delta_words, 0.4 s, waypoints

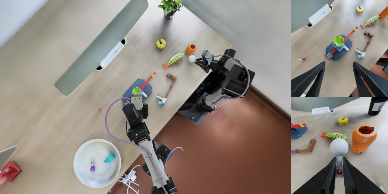R 332 1110 341, -78 52 34, 47 15 87, 15. L -48 950 53, -3 82 57, 100 0 6, 63. Camera 1176, 0 100 10, 100 0 0

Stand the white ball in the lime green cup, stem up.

R left 80 up 42 away 8 tipnear 31 cw 5 tipleft 5 close 15 L right 0 tipaway 0 close 1
